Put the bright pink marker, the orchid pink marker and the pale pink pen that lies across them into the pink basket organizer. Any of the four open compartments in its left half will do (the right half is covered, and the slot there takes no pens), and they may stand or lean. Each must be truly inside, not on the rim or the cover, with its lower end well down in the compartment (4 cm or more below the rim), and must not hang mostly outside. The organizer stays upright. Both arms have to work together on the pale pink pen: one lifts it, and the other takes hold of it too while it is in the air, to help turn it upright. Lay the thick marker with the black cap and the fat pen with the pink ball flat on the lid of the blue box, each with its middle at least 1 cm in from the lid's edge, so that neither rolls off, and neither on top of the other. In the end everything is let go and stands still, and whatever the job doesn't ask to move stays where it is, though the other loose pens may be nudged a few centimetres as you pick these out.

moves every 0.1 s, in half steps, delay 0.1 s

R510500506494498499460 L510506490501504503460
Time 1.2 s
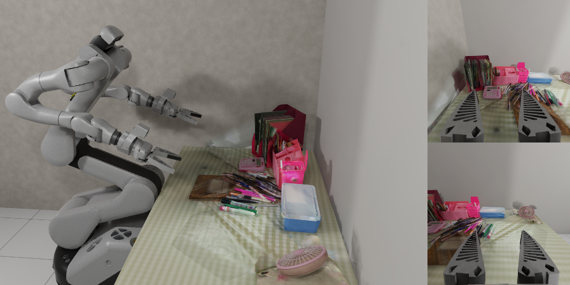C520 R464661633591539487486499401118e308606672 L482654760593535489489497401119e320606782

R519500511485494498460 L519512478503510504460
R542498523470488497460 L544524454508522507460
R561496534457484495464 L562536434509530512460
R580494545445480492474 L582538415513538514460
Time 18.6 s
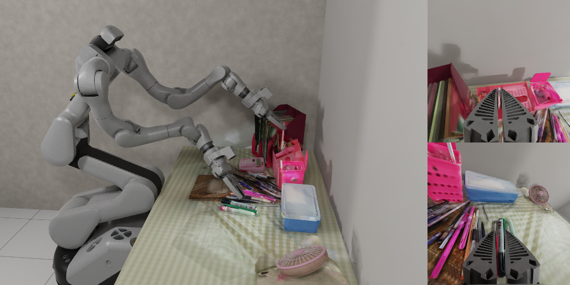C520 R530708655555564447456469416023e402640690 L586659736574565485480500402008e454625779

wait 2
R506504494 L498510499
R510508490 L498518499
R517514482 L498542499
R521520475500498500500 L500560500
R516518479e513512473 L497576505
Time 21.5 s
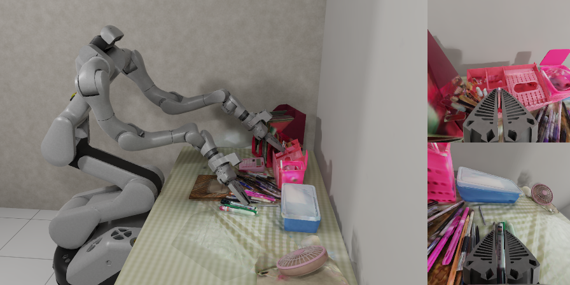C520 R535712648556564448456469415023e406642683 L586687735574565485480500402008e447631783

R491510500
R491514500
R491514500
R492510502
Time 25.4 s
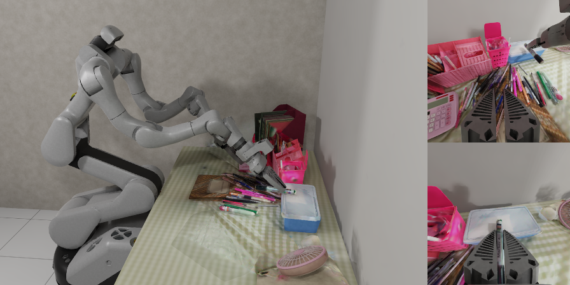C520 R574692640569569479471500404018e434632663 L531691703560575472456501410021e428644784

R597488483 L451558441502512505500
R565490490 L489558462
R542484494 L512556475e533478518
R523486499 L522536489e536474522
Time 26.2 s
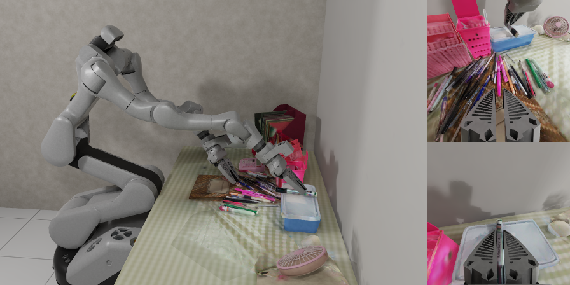C520 R591692636570568478470500404018e451612661 L524708690555578468449501414021e432641785

R503492502 L503498502
R503494502 L503498502
L503498499
R497504501
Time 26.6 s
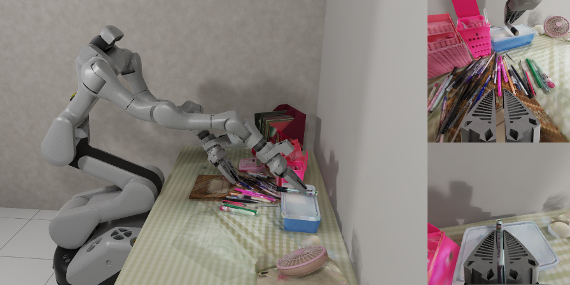C520 R592691637570568478471500404018e451612661 L524708691555578469449501414021e433641785

hold
hold
hold
hold
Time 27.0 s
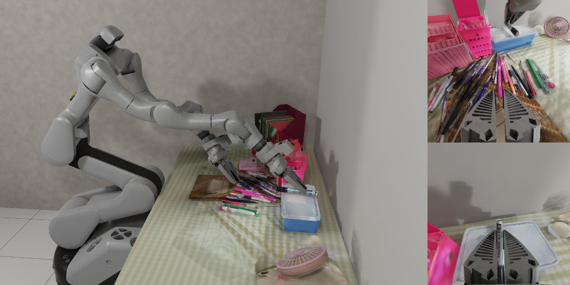C520 R592691637571567478471500404018e451612661 L525708691555577469450501414021e433641785

hold
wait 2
R500504500 L504506497
R500506500 L507512495
R503506499500502500490 L515522490
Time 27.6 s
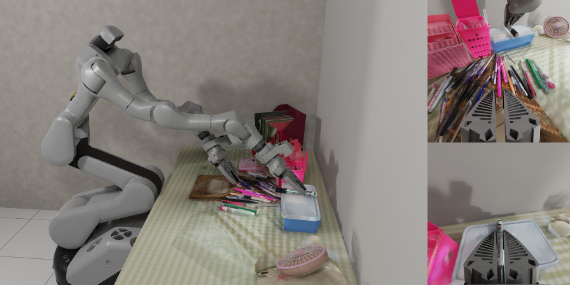C520 R591692637570568478471499404018e451612661 L525708690555577468449501414021e433641785

R504506500 L519530486
R507502499 L517526489
R507502499 L516520493
R506498501 L511514497e515490497
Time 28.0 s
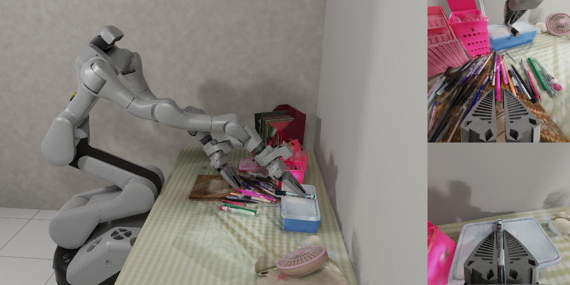C520 R591695637570568477470499405018e452610661 L528714687555577468449501414021e435640783

L507512499e512492500
L507508504
L501506503
L503504504
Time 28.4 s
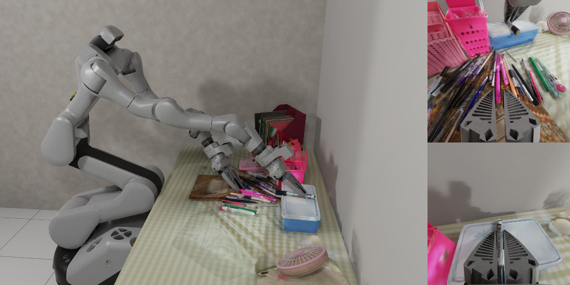C520 R591695636570568477470499405017e452609661 L529716686555577468449500414021e437639783

L501502503
hold
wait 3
R502498501503502499514 L501502503500498500479
R502498501502502501509 L501502503500498500479
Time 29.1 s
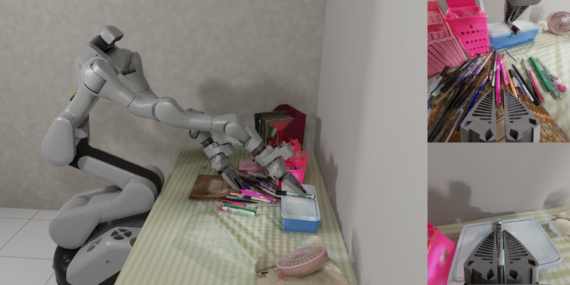C520 R592695637570568477470499405018e452609661 L529716687555577469450501414010e437639783

R500498500502500501508 L500500500499500502491
R504492500e497506498 L500500500500500500491
R497506498 L498500499500500500491
R496508495
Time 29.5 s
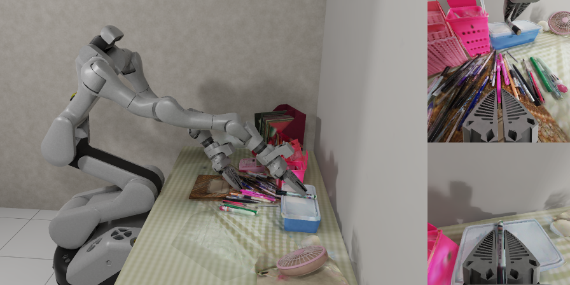C520 R592694637570568478470500405024e452608661 L529716687555577469450501413010e437639783

hold
R504494500
R500488500 L498496499
R497482501e484530500 L498490499
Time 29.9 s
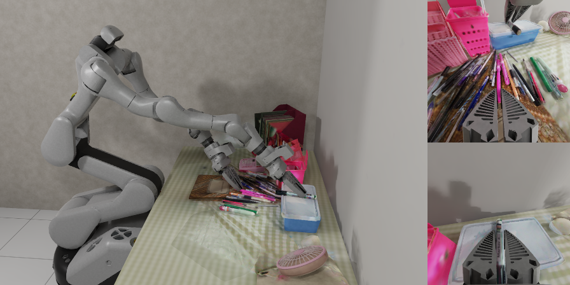C520 R592694637570568478470500405024e452609661 L529716687555577469450501413010e437639783

R480484503 L499474502502502501491
R470478501502502501500 L501458503503504499491
R441484504505504498500 L512432511512512491491
R415492505509504500500 L519414520521520487491
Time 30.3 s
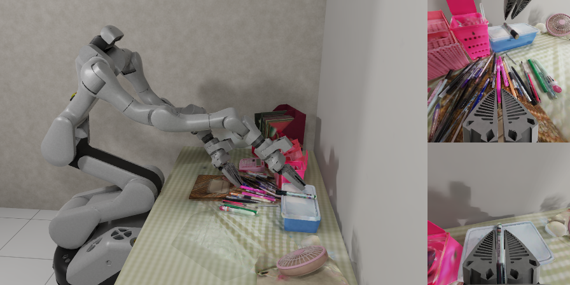C520 R589686637571567478469501405024e446619661 L529710688555577469448503415010e439637783

R383512508512506500500 L534394533532534479491
R368518511515508497500 L547384542540542474491e591392546
R356532516516506500500 L560380556547546469491e600356551
R356532516514506499500 L570374564552548467491
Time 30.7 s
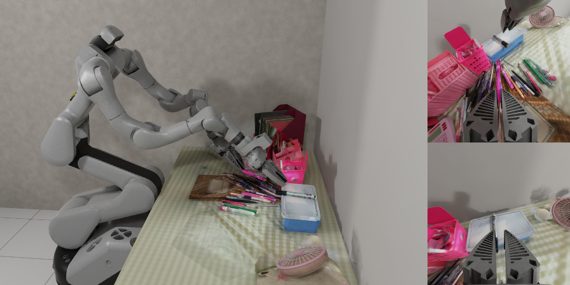C520 R568683637572566480464511407024e428637664 L532692693558577472429529436010e451622789

R360536518510504499500 L571378565555550467491
R361542516508502502500e375554506 L570380559557552468491
R363548516e374544496 L570378555560552467491
R367550513 L573370545558554466491e524280481
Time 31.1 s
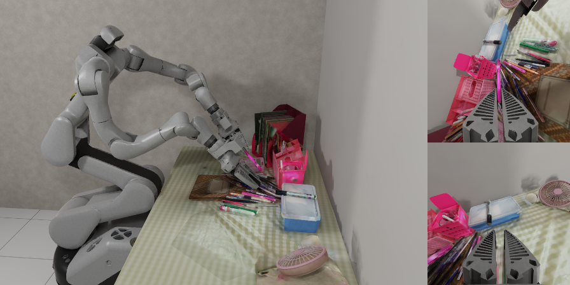C520 R541686639573566482461518409024e404649668 L540677705561576480421560486010e466587793

R374552517 L568368538558556466491e499288472
R379550515 L567362535561560465491e479306468
R413556513 L566370530559560469491
R442562509 L563386526557556472491
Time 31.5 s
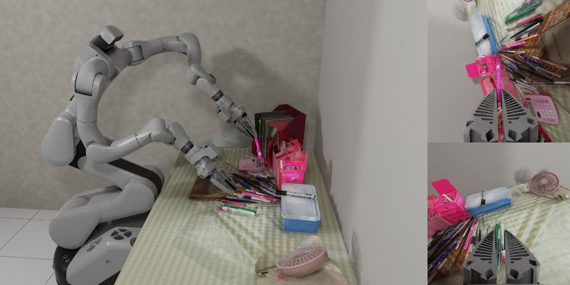C520 R518694641573566482461517409024e381653668 L550660715568572486440566545010e467551788

R483558502 L574410527555550476491
R510558499 L584432530552546481491
R519540499e508504482 L595458535547542485491
R518522501 L604474539546538487491
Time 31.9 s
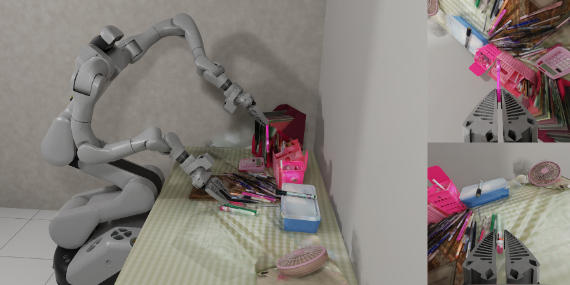C520 R515705640572567482461517409024e374653665 L565646723574567488472547584010e461533780

R511510504 L605484542547536490491
R506504506 L606488540547536490491e517518457
R505502507 L594492536542532491491e520528463
R504502509 L577504538535526494491
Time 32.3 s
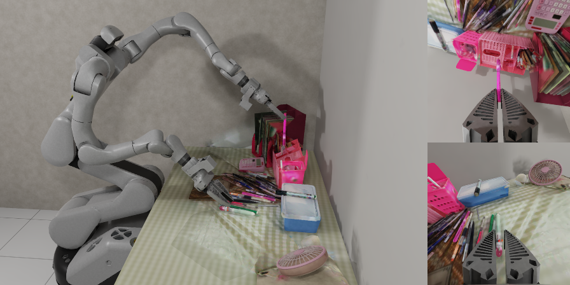C520 R517707640572567482461517409024e375654664 L589642732576564490502514599010e463533770

R502500508 L554504526525520496491
R503500504 L535502515517512498491
L515502506508506498491
L503502502
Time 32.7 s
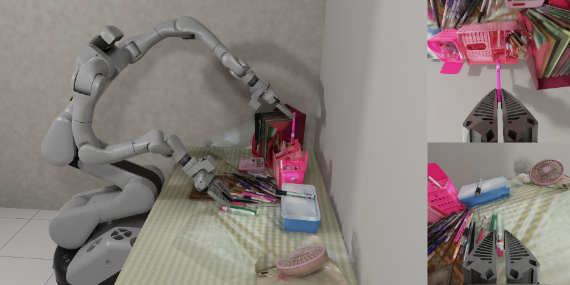C520 R517707640572567482461517409024e375654663 L597643736577564490512501599010e466537766

hold
hold
hold
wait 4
R505504498 L500508500
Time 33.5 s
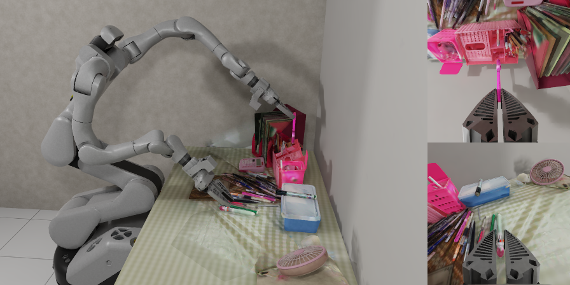C520 R517707640572567482461517409024e375654663 L597643736577563490512500599010e466537766

R512510495 L500518500
R521516491498502499500 L498544499
R527522488 L498564499
R523520488 L497580501
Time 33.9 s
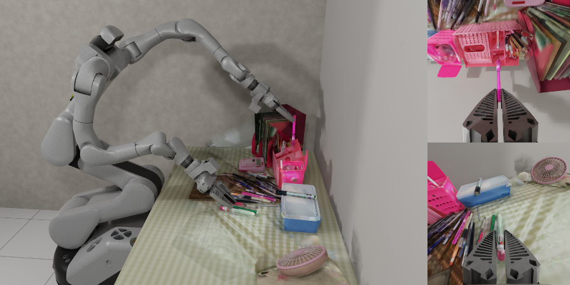C520 R520710640572567482461518410024e377654663 L597649736577563490512500599010e468541765

R516516488498502499500 L498584499e521560503
R508512493 L497588498e521564503
R505512496 L495592504
R502508497 L496586503
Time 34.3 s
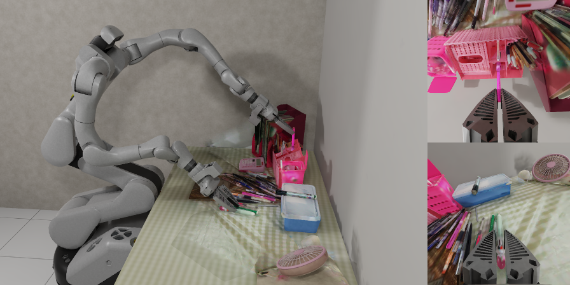C520 R523713639572567482461518410024e379654662 L597665736577563490512500599010e472552765

R502506497 L497580496
R500504496 L498566495
R498504495 L497552494
R497504496 L498532495
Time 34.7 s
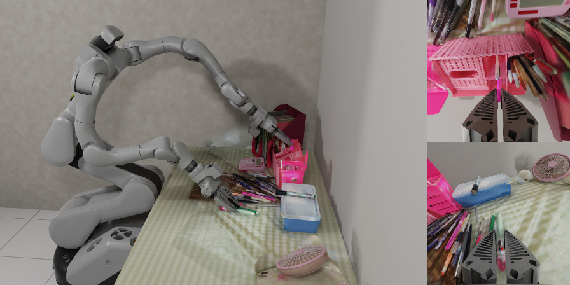C520 R524714640572566481461518410024e380654662 L597679737577563491512500599010e474563762

R496504495 L498518495
R496504495 L500506496
R496502495 L501500494
R497502496 L503498495
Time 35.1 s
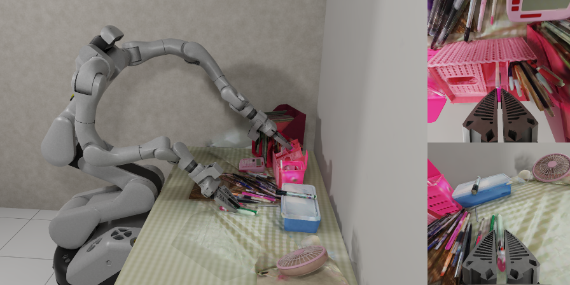C520 R524714639573566481461518410024e380654662 L596683737577563491512500599010e474566762

R497504496 L500498496
R497502498 L500498496
L500498496
L501498498
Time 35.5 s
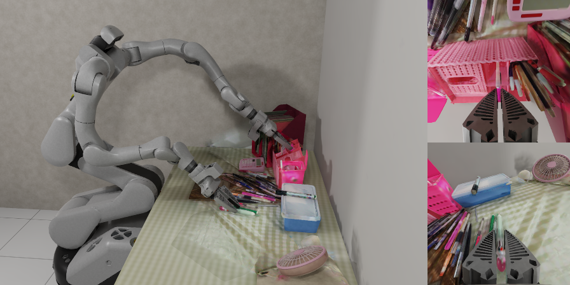C520 R524714639572566481461517410025e380654662 L596683736577563490512500599010e474566761

hold
hold
R498502499501502503475 L501498498500500500514
R498502499501502503475 L500498500500500500511
R501500498500500500486 L500500500500500500509
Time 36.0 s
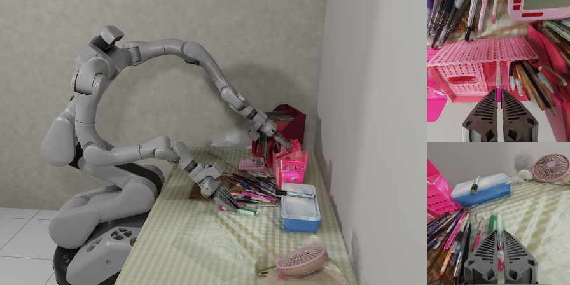C520 R523714639572567481460517410014e380654663 L597683736577563490512500599015e474566761

R501500498500500500486
R500500500500500500486
R502500501
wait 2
R500496500 L495492502
R500490500 L487484502
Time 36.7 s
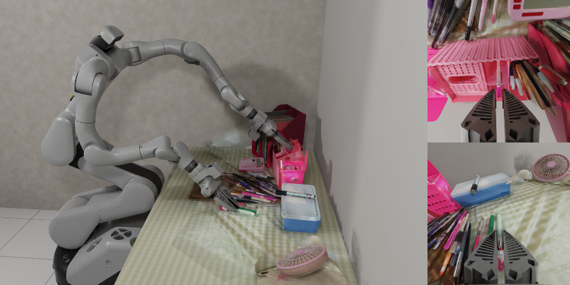C520 R523714639572567481460517410014e380654663 L596683736577563490512500599019e474565762

R505470498 L478466502497496501500
R513450498498498499490 L470456501492492502500
R532422492493496501490 L453444494475482504500
R544406486487496502490 L440438489459472507500
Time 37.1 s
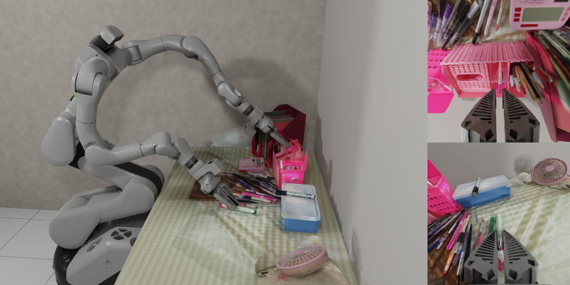C520 R523709638570568480460513409014e384654663 L590677735576564490509505599019e473558767

R571398480484496500490 L426438484443458512500
R586402477483494502490 L419440480435450514500
R608424471488494500490 L418458475433446518500e471504605
R623442463492496498490 L418476470431444521500e474530596
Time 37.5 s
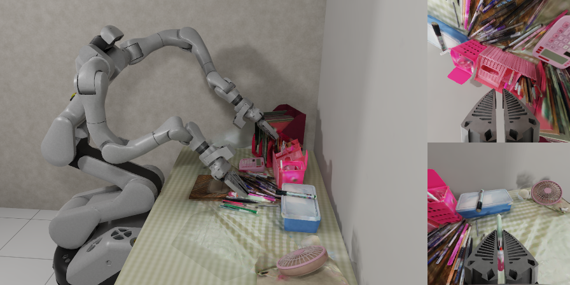C520 R536693634568569475464502407014e401651662 L574665729574566485478544587019e468550784

R636464457 L417518468432444528500
R643474456 L423540457435444530500
R641480460 L424556451436444533500
R636482461 L421568449437444536500
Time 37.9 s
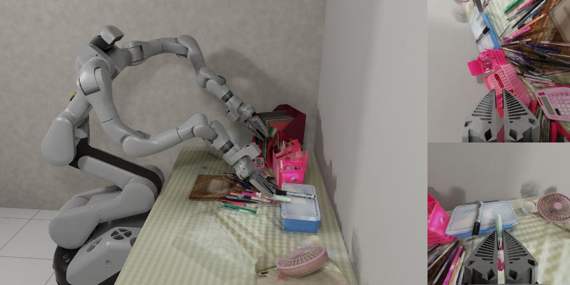C520 R560691626568569474465499406014e424641656 L560664717568570478441571539019e465560797

R615486470 L418576450437444538500
R596486476 L416582449439446539500
R565488486 L419590453441446540500
R543484492 L421594454443444541500e465650506
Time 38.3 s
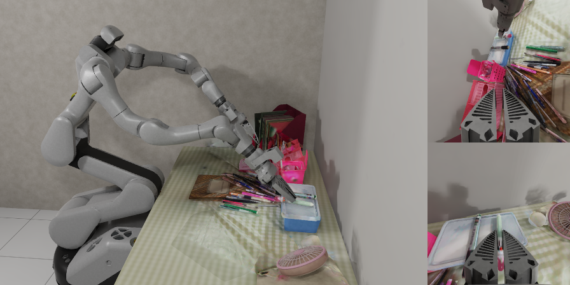C520 R579693621568569474465499406014e440629652 L547671704562572469422558477019e463582801

R526486498 L426594457445442545500e460646494
R515486502 L423602457448444549500
R510488503 L435590452448444544500
R510488503 L442582452448444544500
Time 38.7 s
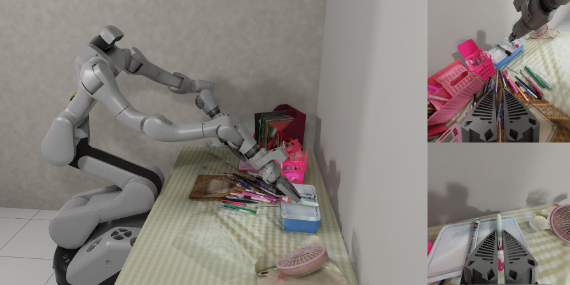C520 R583692620568568473464499407014e443625652 L536684694555575463432515429019e456607800

R510488503 L457580453457454536500
R510488503 L474580456467464527500
R505492503 L493570459479480518500
R503496502 L505562466490490510500
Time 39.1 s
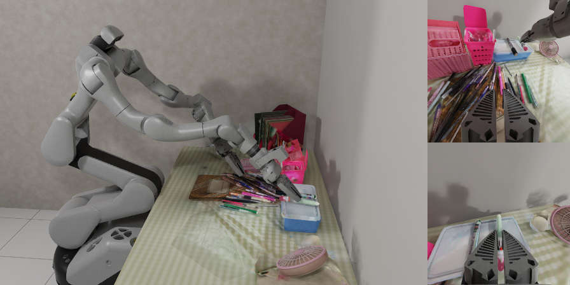C520 R583691620569568473464499407014e443625652 L531699686551575458457480412019e448623796

L513540477496496503500e497522469
L510526483e496516477
L499516490
L496506495
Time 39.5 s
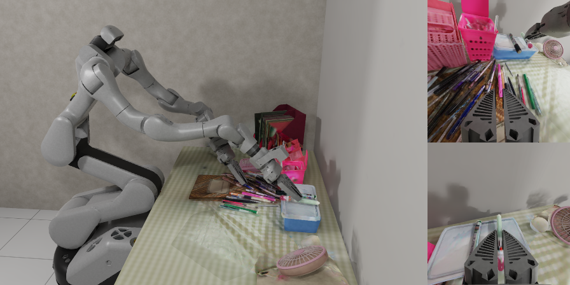C520 R584691620569567473465499406014e443625652 L533706682550575457460477411019e448627790

L497502498
L497502498
L497502498
L497502498
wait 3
R500502500 L502506497
R500506500 L507512492
R500510500 L516522484499498502500
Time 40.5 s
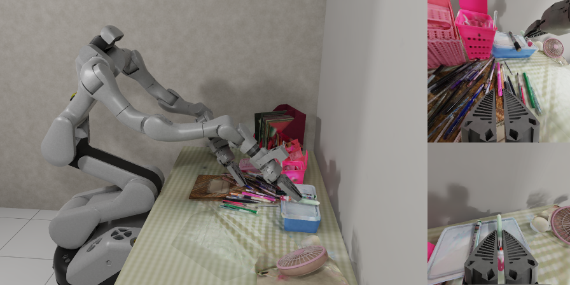C520 R584691620569567473465499406014e443625652 L532708681550576457460477412019e448627789

R497512501 L523526479
R497512501 L519522478500496500500
R497514501 L516516484
R496514500 L510510487
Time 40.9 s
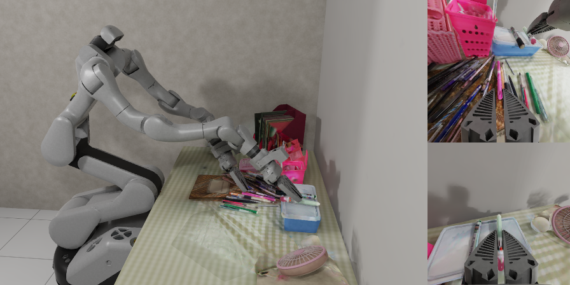C520 R584693620569567473465500406014e443625652 L535714677550576458461476411019e450628784

R497512501 L507506492
R497508501 L505504496
R497504501 L505504498
L504502500
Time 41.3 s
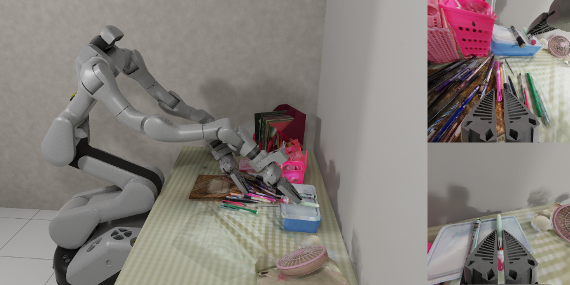C520 R584694620569567473465499406014e443625652 L536715676550576458462476411019e450628782

R498504499
R498504499
hold
hold
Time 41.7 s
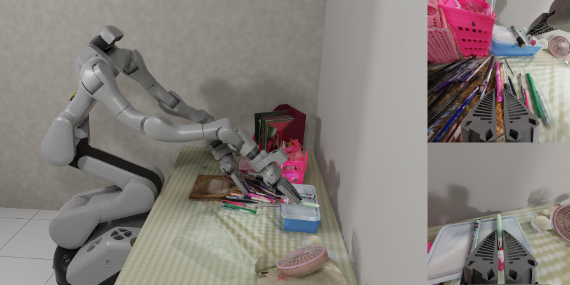C520 R584694620569567473465499406014e443625653 L536715676550576458462476411019e450628782

hold
R498502499500502500517 L501502503500500500480
R500502500500502500517 L501502503500500500480
R498500499500500500515 L501502503501500498491
L501502503501500498491
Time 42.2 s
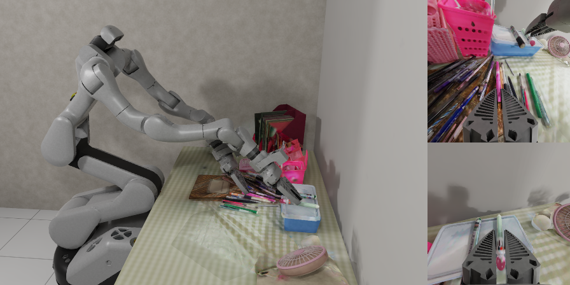C520 R584694621569567473464500407027e443625653 L536715675550576458461476411010e450628782

L501500503500500500491
R497504501
hold
hold
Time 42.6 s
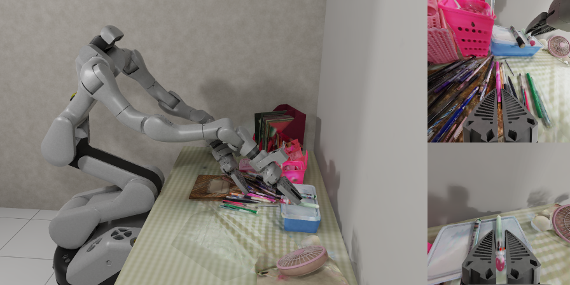C520 R584694620569567473464499407028e443625653 L536715676550575458461476411010e450628782

hold
R500494500 L499494502
R497486501 L499488502
R490472501 L497470501501502498491
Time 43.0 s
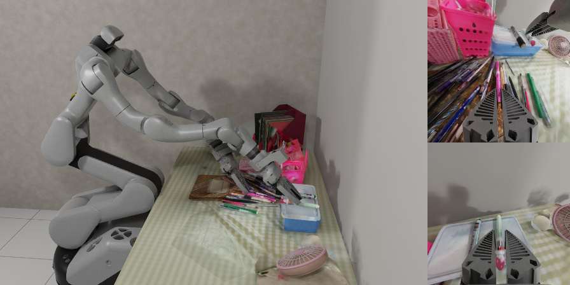C520 R584693620569567473465499406028e442626652 L536715676551576459461477411010e450628782

R483464502 L497454498504504497491
R461460501501498498500 L501434507515518490491
R443458500501496498500 L504418514524530481491
R418468500499494497500 L510406526537542470491
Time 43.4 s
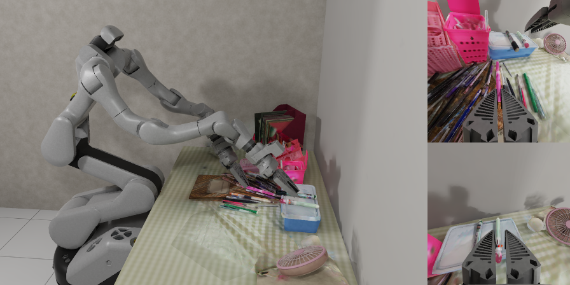C520 R578685620570566474465500406028e438631651 L535706678550577460453486413010e453623785

R402472503499492497500 L516400537546552462491
R390480501499490497500 L522394542552558460491
R388478500497490496500 L525394546555560459491
R387478501497490498500 L533398548556558460491
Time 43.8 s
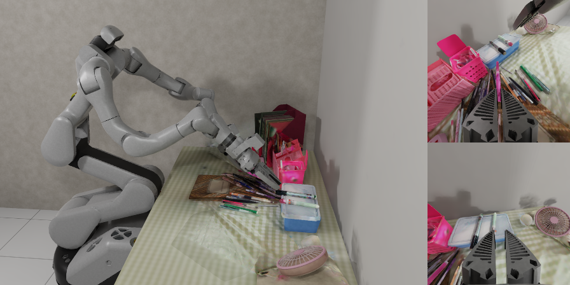C520 R559677620574564478471501404028e423643648 L536689686555576466425527440010e461607789

R388478504499490497500 L540404552557556463491
R402480503499492497500e421530470 L548408554559556464491
R415486505498492499500e426522461 L554408555562556463491
R439490494497494498500 L559404551561556465491
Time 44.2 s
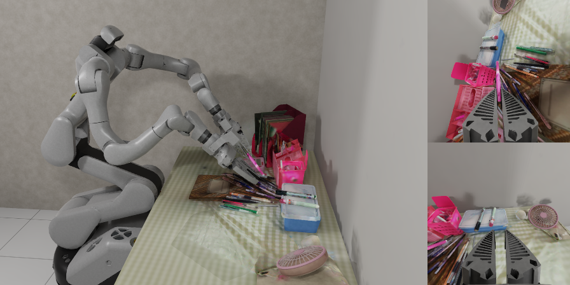C520 R539671621577562482477501403028e407650644 L541678699560576476421561495010e469580790

R461494497 L558400544559556464491
R482498504 L556402540559558464491
R494500506e492498477 L552412538560558467491
Re492496468 L561424543561558472491
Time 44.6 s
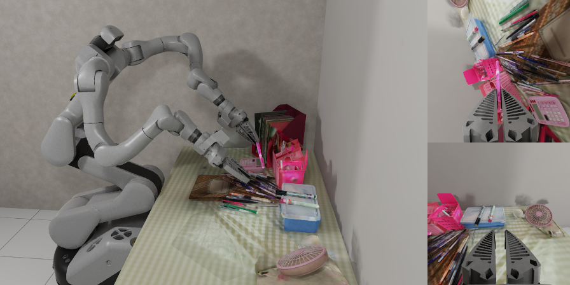C520 R532670621577561483479500402028e400652641 L551665712569571484446565554010e468552784

L566440546564556476491
L578454553564554480491
R502500505 L585470557566552484491e487460454
Re493494471 L579480555560546487491e496482461
